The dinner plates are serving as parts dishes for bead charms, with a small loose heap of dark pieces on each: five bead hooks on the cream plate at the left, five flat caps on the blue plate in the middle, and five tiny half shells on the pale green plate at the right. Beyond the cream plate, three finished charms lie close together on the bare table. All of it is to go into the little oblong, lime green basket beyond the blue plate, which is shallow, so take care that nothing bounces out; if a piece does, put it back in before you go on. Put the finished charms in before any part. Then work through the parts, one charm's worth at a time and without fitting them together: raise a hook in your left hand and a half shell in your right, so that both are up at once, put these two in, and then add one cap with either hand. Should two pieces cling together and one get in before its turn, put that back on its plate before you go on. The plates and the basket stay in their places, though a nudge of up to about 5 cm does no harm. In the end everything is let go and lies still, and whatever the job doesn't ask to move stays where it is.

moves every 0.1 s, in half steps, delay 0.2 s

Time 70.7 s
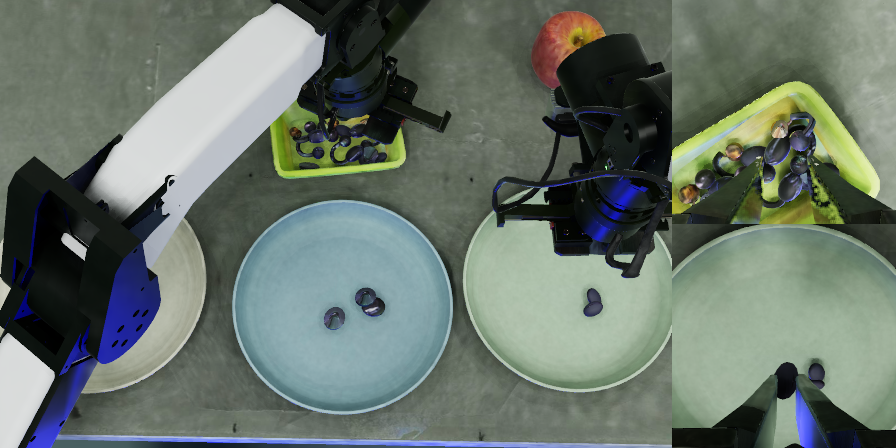C570 R555697311500600498600500501008 L507703344509599514589498455021

R432504533505494503493 L386494429495520505508
R403508544507490506493 L384498428495524505500
R375510558513486507493 L385498422494526507500
R365510564514484510493 L386498420492528508500
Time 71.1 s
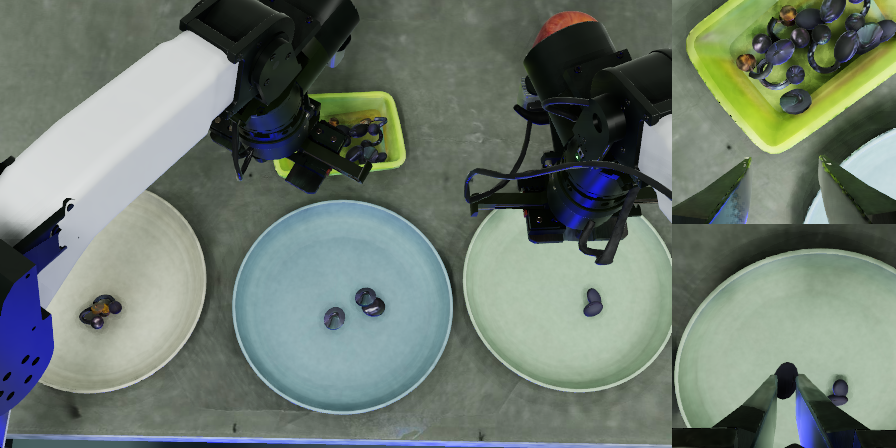C570 R547697315499600501600501505008 L488701331505600508585500448033

R358510566516482510493 L384498420492528508500
R360512567514482510493 L382498419492528506500
R362514565513484507493 L389498425494522507500
R367516564511486505493 L397498432495520505500
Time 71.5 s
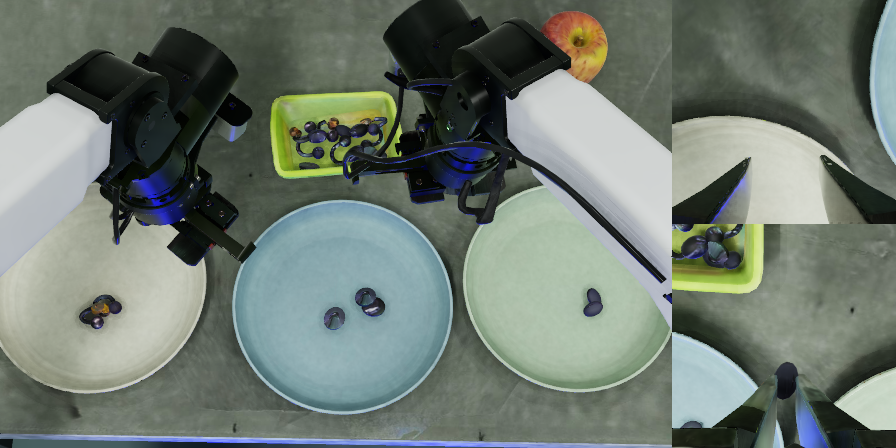C570 R518698329492599511598506519008 L462700313499600502575501434033

R400532545506492501493 L426500451497514503500
R429548530 L453500466498510500500
R468554513 L481500485
R492554506 L495500495
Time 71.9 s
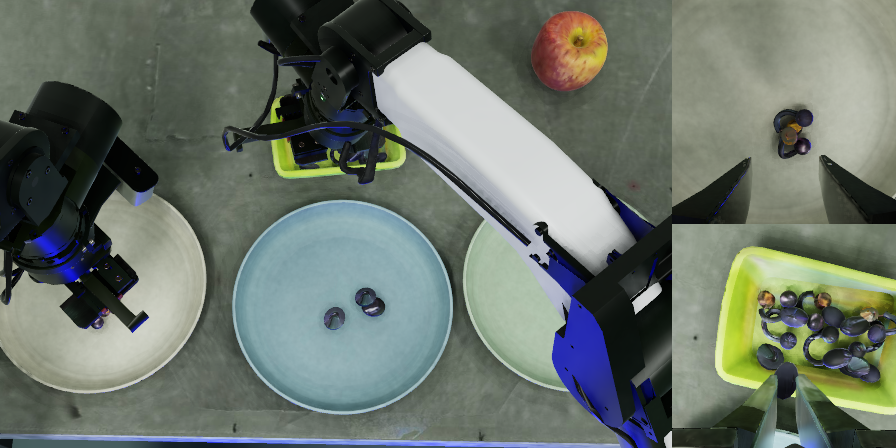C570 R498701338487598516596508526008 L447699303497600499571502429033

R501534504500502500514
R499522504500502500509
R498514501500502500506
R498512501
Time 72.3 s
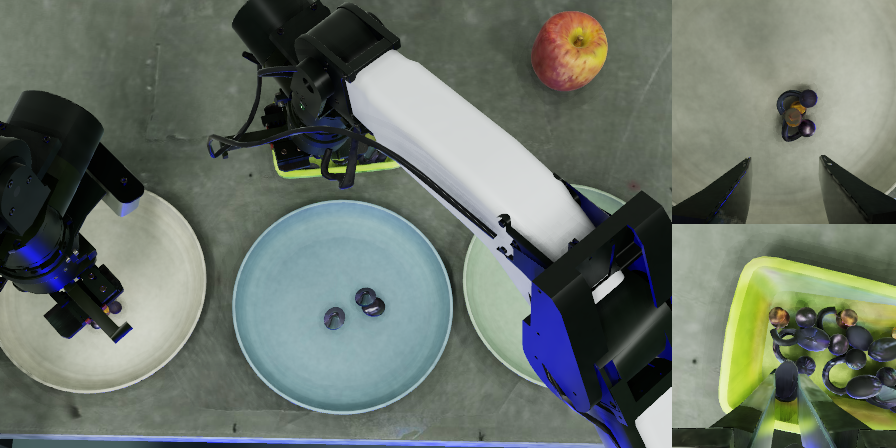C570 R496708339488598515596507526013 L445699302497600499570502428033

R498512500
R500510500
R500508500
R500506500
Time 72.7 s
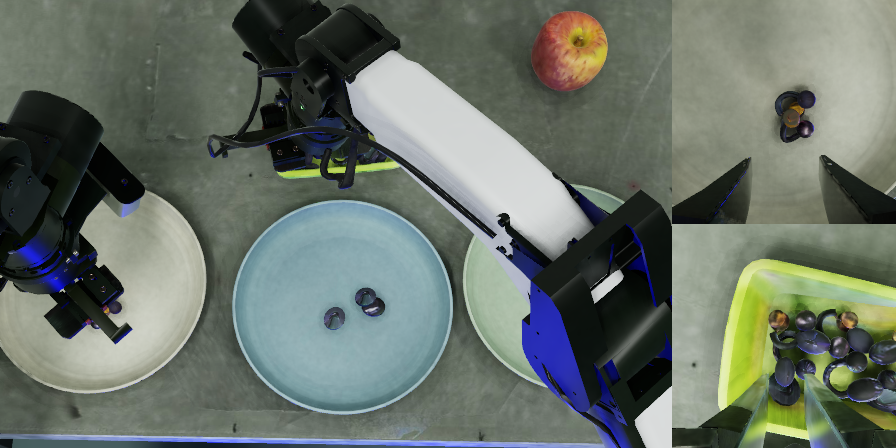C570 R496708340488598515596508525017 L445699302498600499569501428033

R500504500
hold
R500488500
R500476500
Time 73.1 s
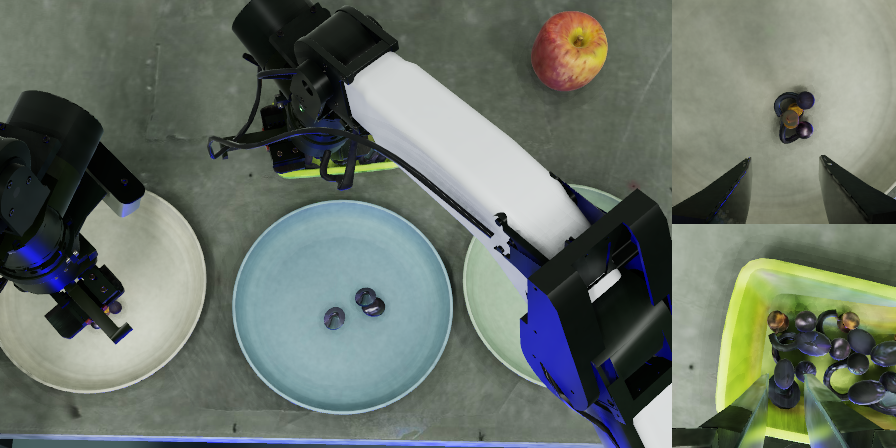C570 R496709340489598515597507525017 L445699302498600499569501428033

R501460486500498500500
R505452472499496498500
R512460433493484494512
R518472401490472489512
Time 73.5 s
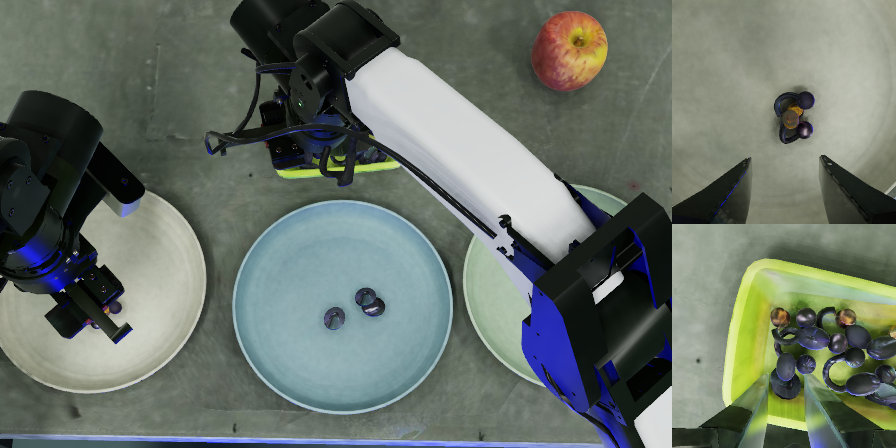C570 R496706339489598515596507525017 L445699302498600499569501428033

R520486375485460486508
R520492367483452484500
R522492378483458486500
R519492391486466488500
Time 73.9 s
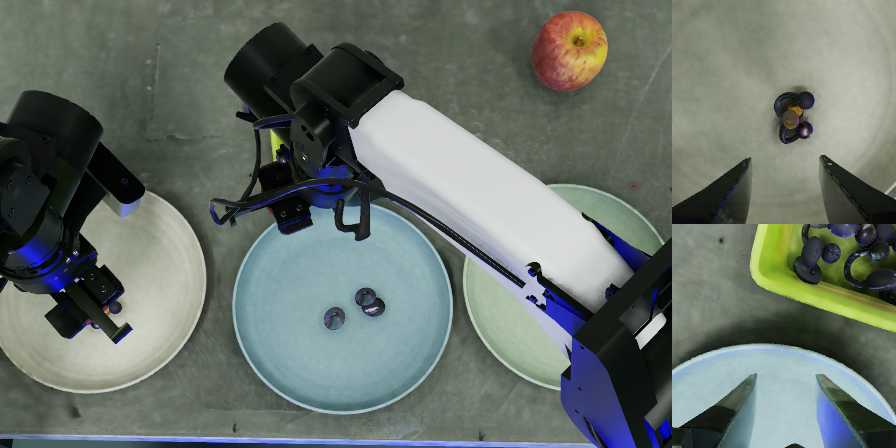C570 R499702320494600507591502541028 L445699302498600499569501428033

R514492425491480494500
R509492449496488499500
R506494477
R502492492
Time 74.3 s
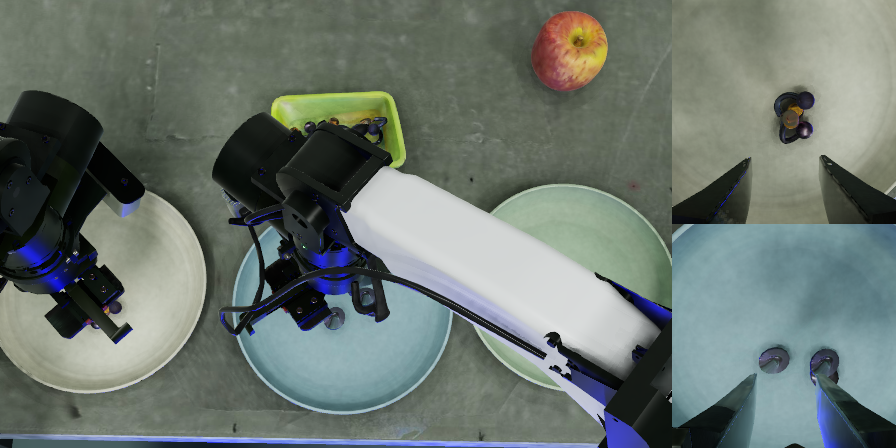C570 R502702302501600499582499558029 L445699302498600499569501428033

R499492498
R499492498
R499492498
R499494498
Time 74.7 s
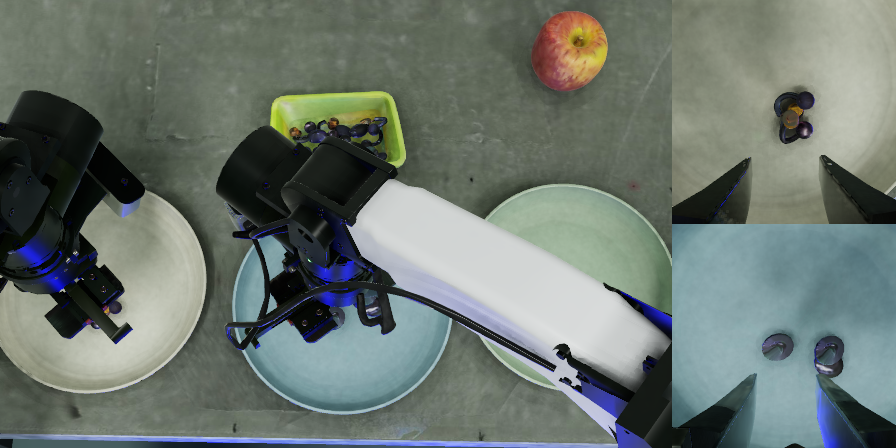C570 R503701300501600499581500558029 L445699302498600499569501428033

R500496498
hold
hold
hold
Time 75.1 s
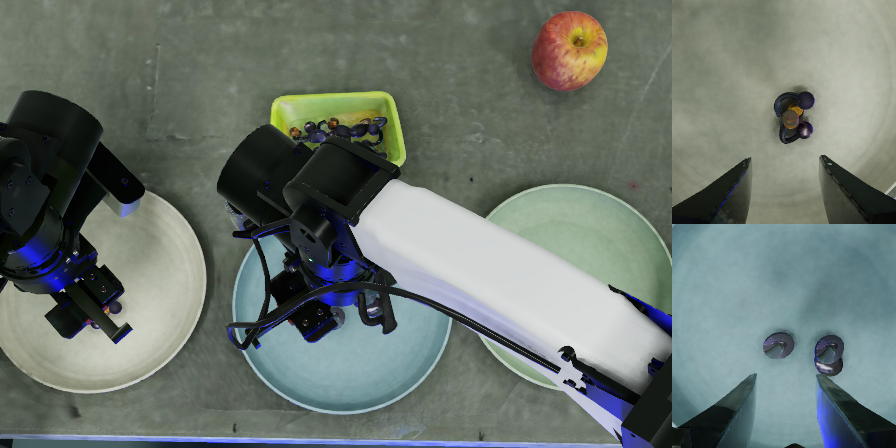C570 R503701300501600499581500559029 L445699302498600499569501428033

hold
R498514500
R497528497
R495554497
R493572496
R494562501
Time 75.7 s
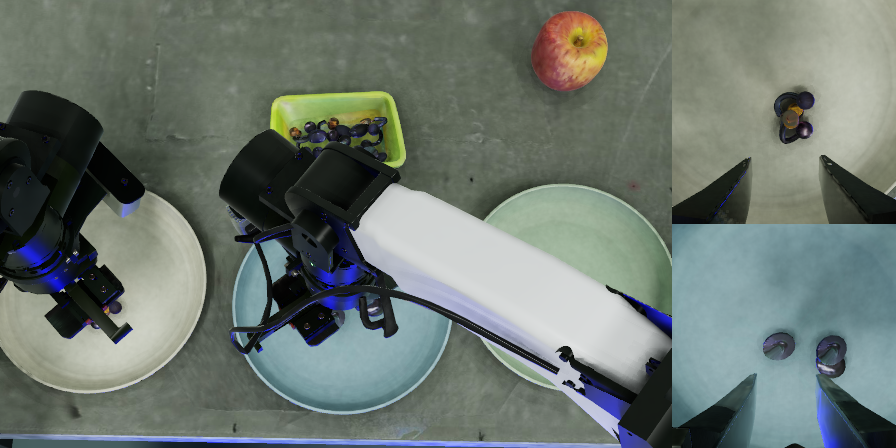C570 R503703300501600499581500559029 L445699302498600499569501428033

R493540502
R495518503502502500494
R498512501500502500494
R498508500498502500483
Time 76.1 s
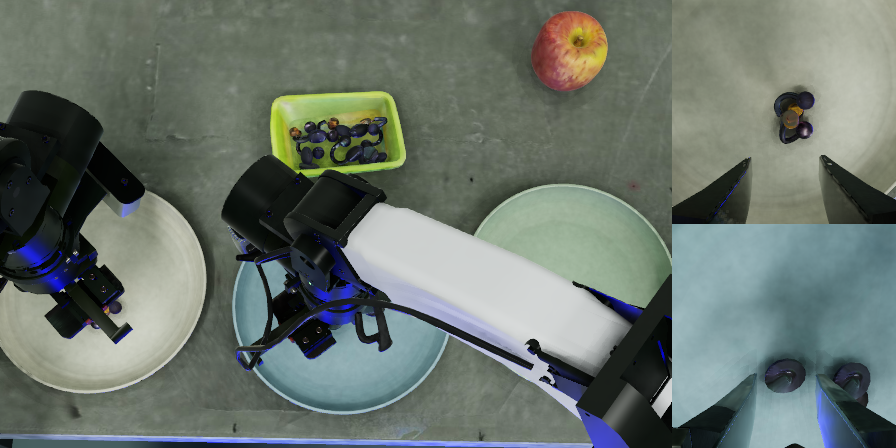C570 R502712300500600499580500559027 L445699302498600499569501428033

R498508500498502500486
R500492500500502500492
R500476500500502500494
R500442500500502500494
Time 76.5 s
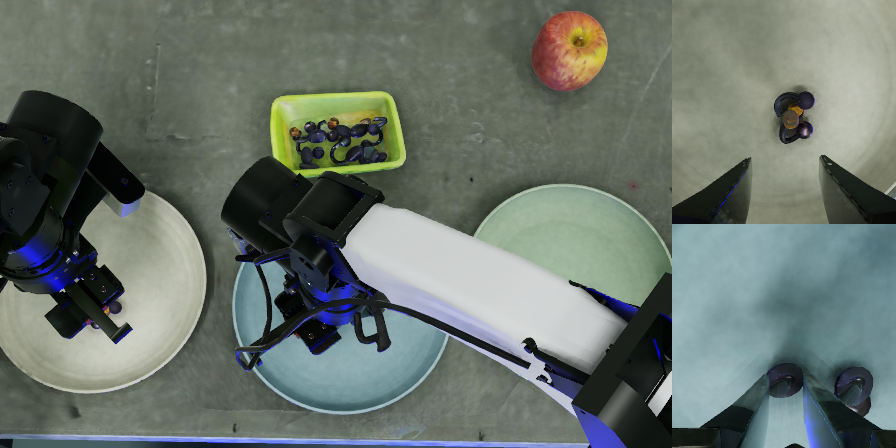C570 R502713300501600499581500559015 L445699302498600499569501428033

R500414500500500500494
R500422498500500500504
R503446495
R506478493
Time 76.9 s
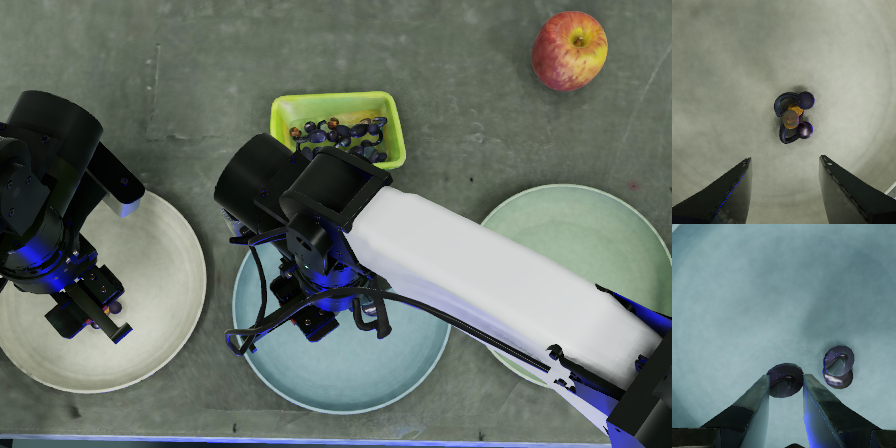C570 R501702300500600499581501559015 L445699302498600499569501428033

R503490497
hold
hold
hold
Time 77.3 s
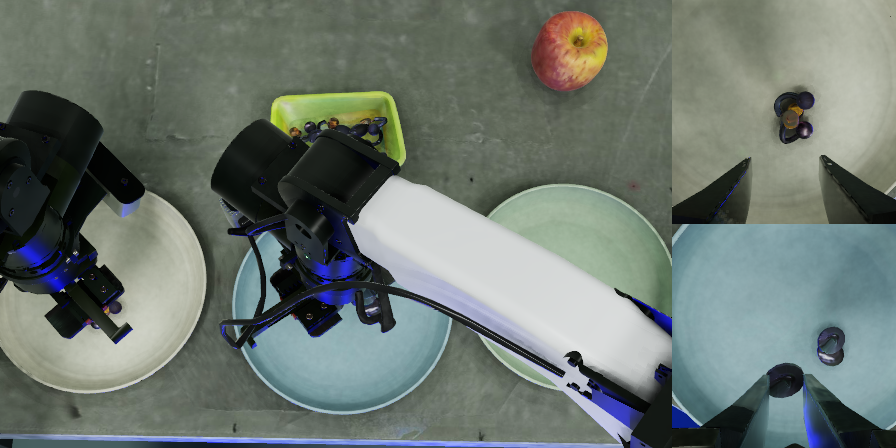C570 R502697300501600499581500559015 L445699302498600499569501428033

hold
R499500512
R498502524502502500500
R498508557505508503500
R500512584509512506500
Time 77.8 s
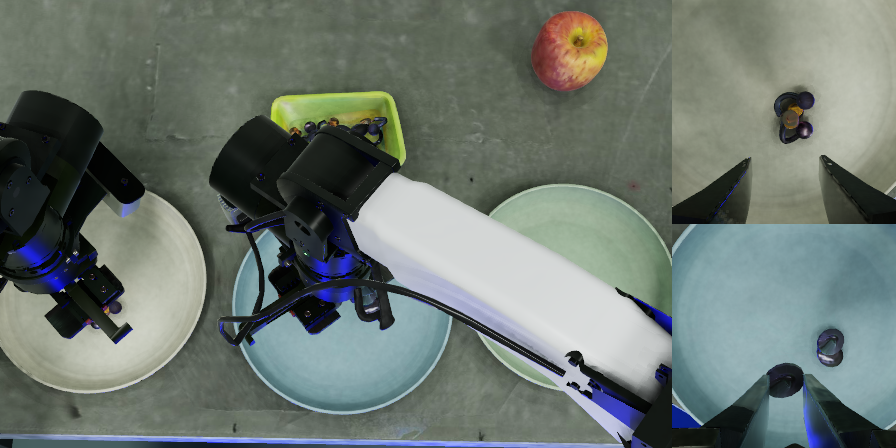C570 R501697301500600499581501559015 L445699302498600499569501428033

R498512615514518512500
R495512631519520515500
R494518632519520515500
R493522628518518513500
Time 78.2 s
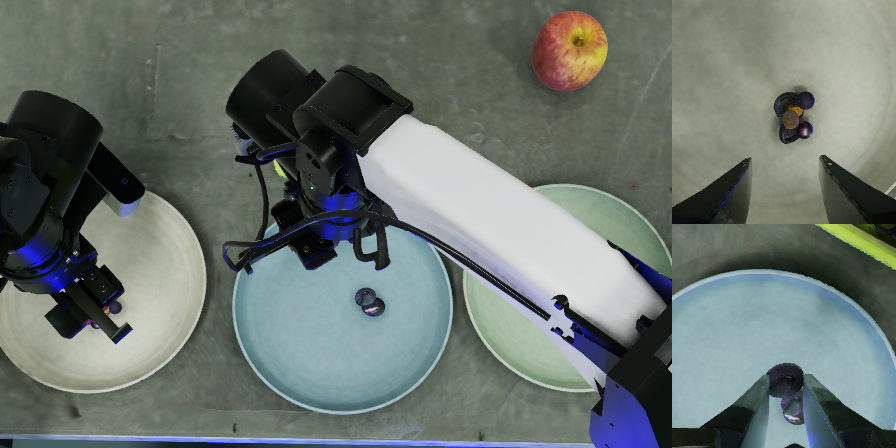C570 R501698320493600507587503549015 L445699302498600499569501428033

R494536591511510507500
R495548561505506503500
R497548528
R497540514
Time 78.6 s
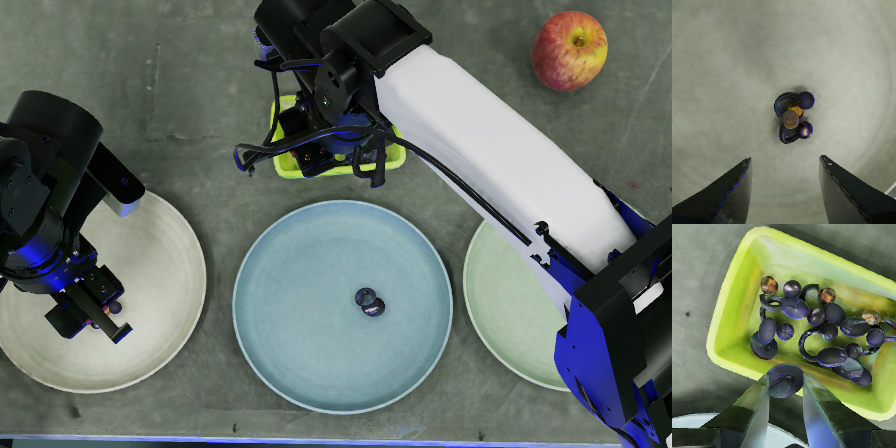C570 R501703337489598514591504541015 L445699302498600499569501428033

R499524506502498500514
R499516504502498500509
R499512504
R500508502
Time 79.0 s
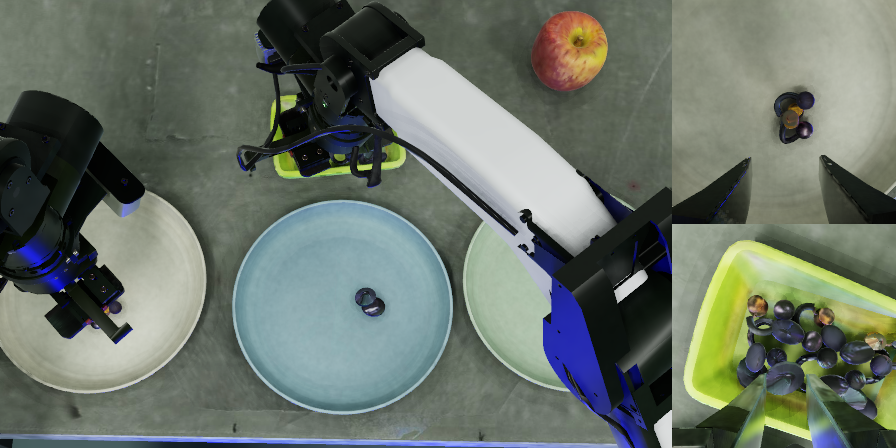C570 R501708340489598515591504540022 L445699302498600499569501428033

R499506504
R500506502
R500506502
R500506502
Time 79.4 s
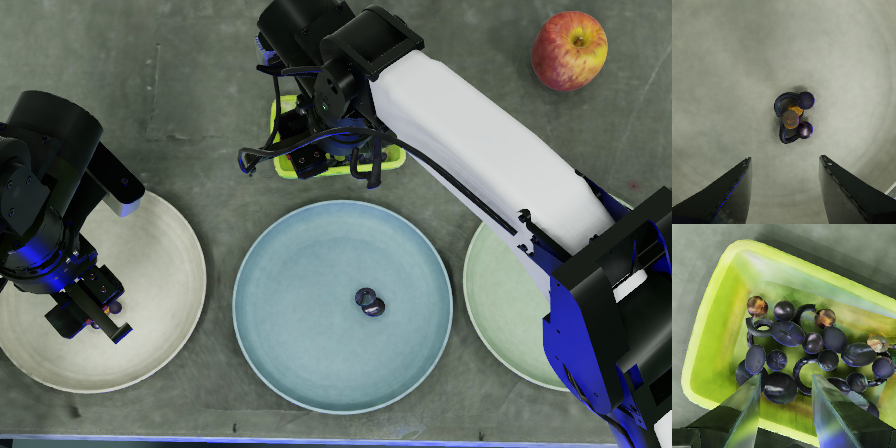C570 R500709340488598515591504541024 L445699302498600499569501428033

hold
R500488500
R500474500
R515460491
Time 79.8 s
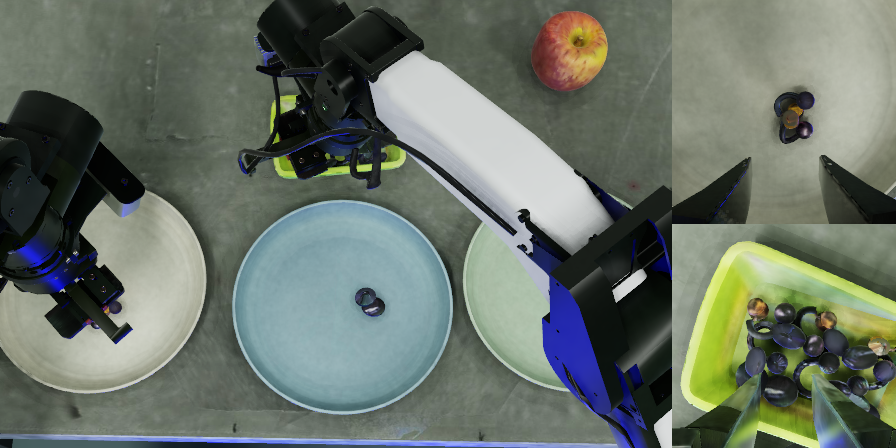C570 R500709340488598516591504541024 L445699302498600499569501428033

R531454483497502497500
R567464463495506497500
R596478445493510496500
R617490436491514496500
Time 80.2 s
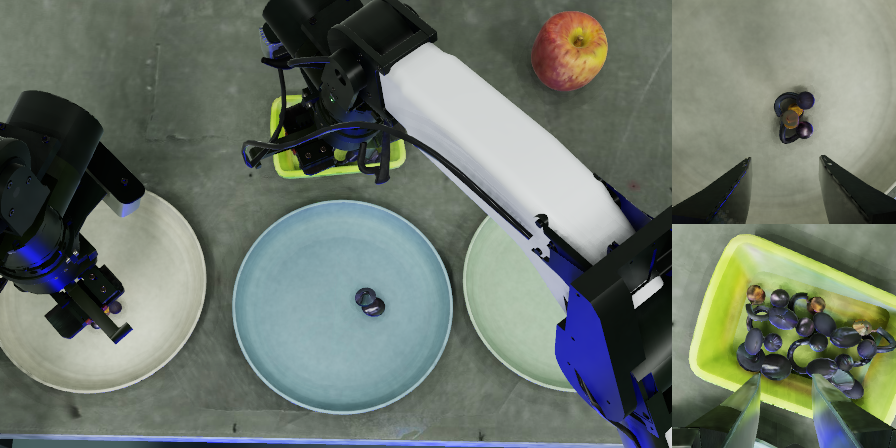C570 R504703337489598515591504541024 L445699302498600499569501428033

R617492436491514496500
R617494434489516495500
R617496434489516495500
R618496432489516495500
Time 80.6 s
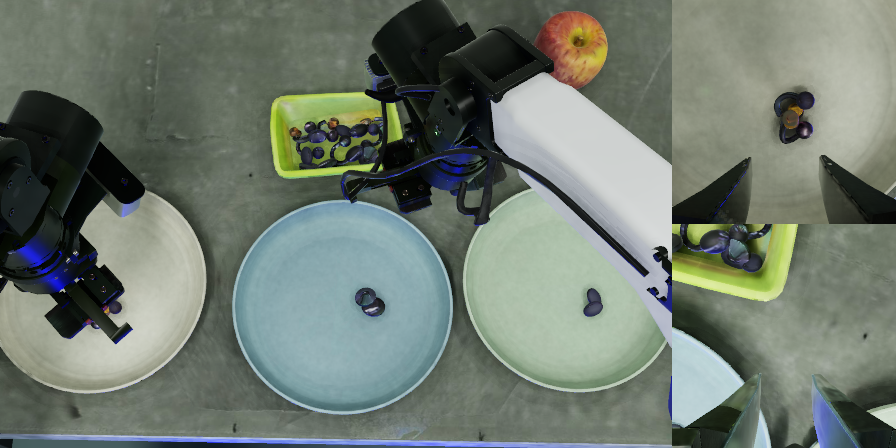C570 R526701325495600508595502532024 L445699302498600499569501428033

R618496430489516495500
R609496434491512496500 L510502502
R600496438491508496500 L519504507
R568496457494504499500 L522506510
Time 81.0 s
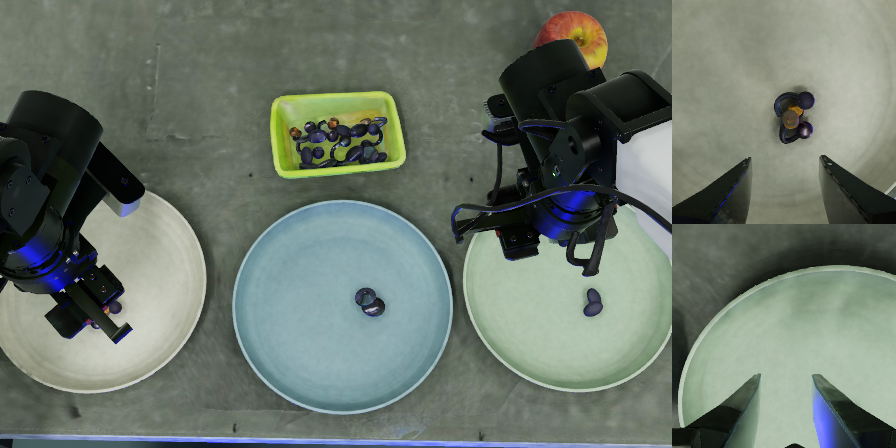C570 R552701311499600501598501519024 L445699302498600499569501428033

R545496470 L525506508
R518496484 L515502506
R506496493 L507500504
R499496496
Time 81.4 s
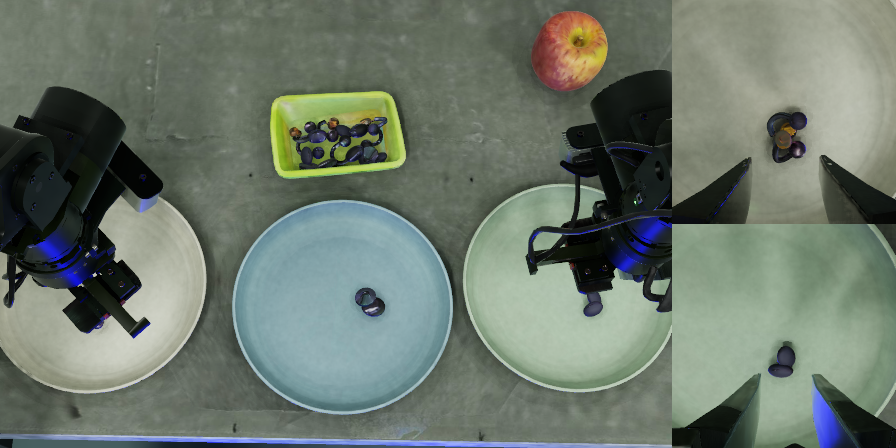C570 R561701306500600498599500517024 L449700303498600499569501428033

R499496496
R499496496
R499496498
R499498498
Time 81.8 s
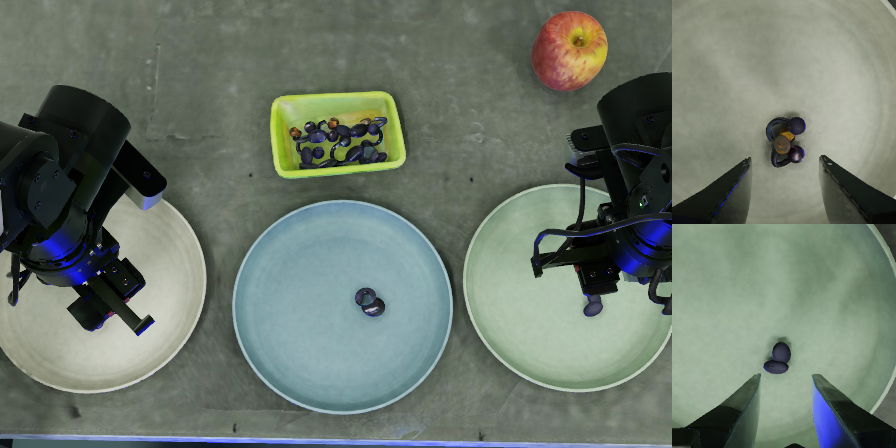C570 R562701305500600499598500517024 L449700304498600499569501428033

hold
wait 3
R500514498500504500500 L498514500500502502500
R499528498500510500500 L499530498500504502500
R498550501502514500500 L499552498500506500500
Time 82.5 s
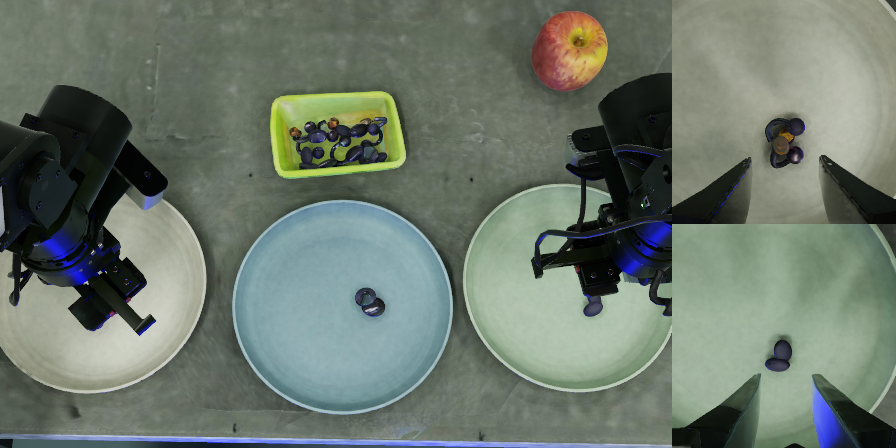C570 R562701305500600498598501517024 L450701304498600499570501428033

R497566505502516500500 L500566500502506500500
R499556506502510500500 L501554504
R498536508504506501500 L502534507
R498516508504502499489 L502514507504502499495
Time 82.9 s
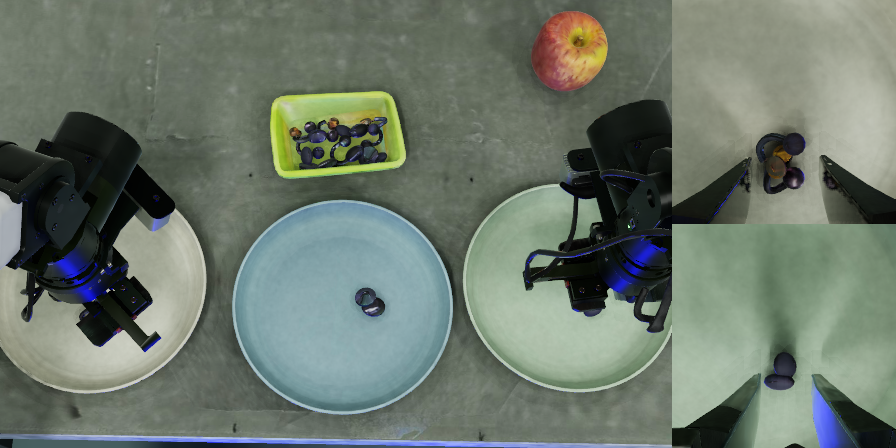C570 R562710304500600497599500511024 L449710302497600498568500427033

R499508506502502499490 L500506502502502499495
R501502504500502500480 L500502502500502500483
R501502504500502500485 L499502504500502500486
R501486504500502500492 L497488503502502500492
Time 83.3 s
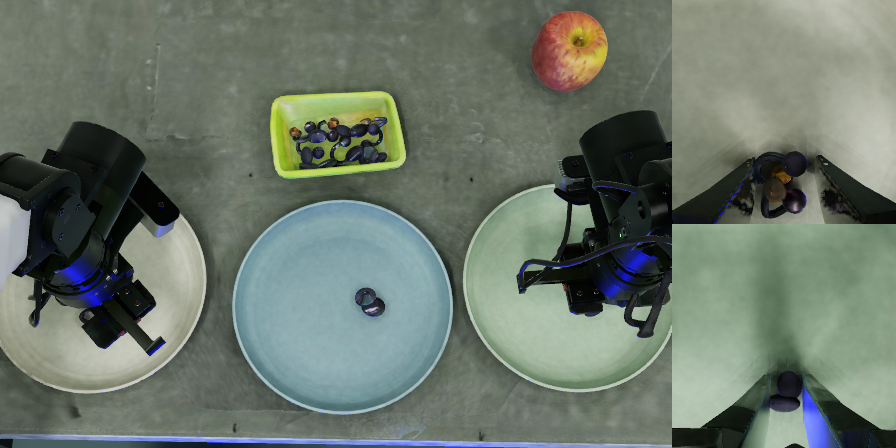C570 R561713304499600499599501510012 L450713303498600499568500427027

R501472504500502498492 L498474501502502500493
R501440502500502500492 L498440500500500500493
R502416500 L499416498498500501493
R502426499 L498426493498500501504
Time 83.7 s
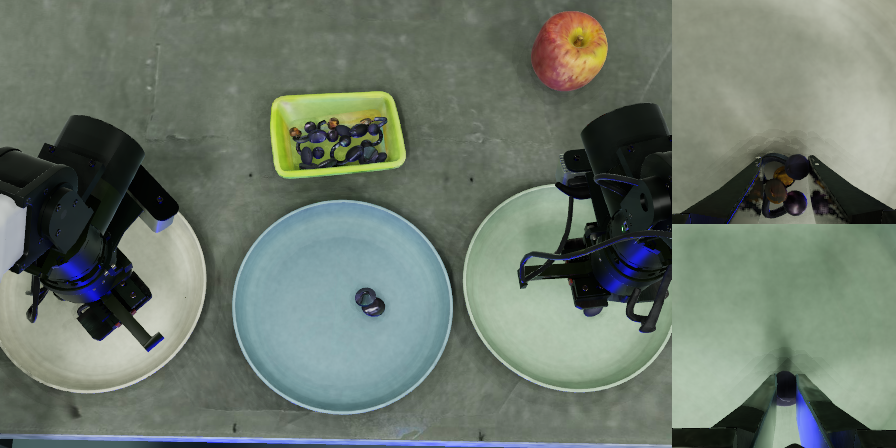C570 R561710305499600499599501510008 L450710304498600500567502426022

R504450493 L495450488
R504478493 L495478488495500503490
R500488498 L497490495
R500496500 L499498496498500500504
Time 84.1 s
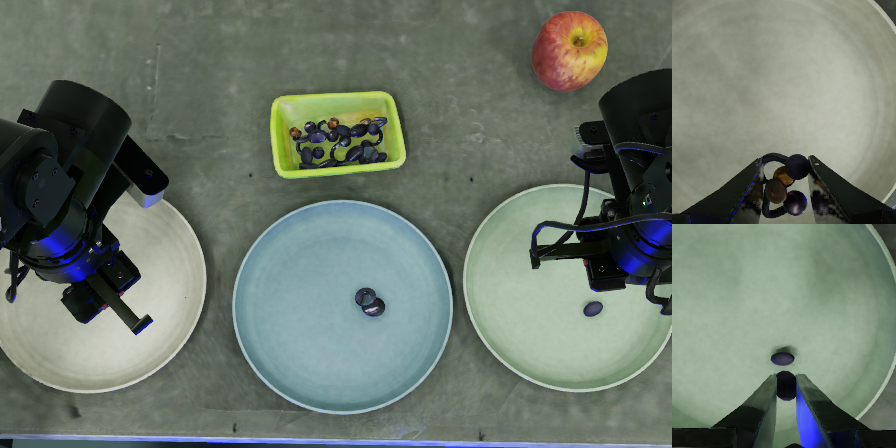C570 R561698305499600499599501510008 L450698304498600500567502426022

hold
R501498502
L500498498498500500490
hold
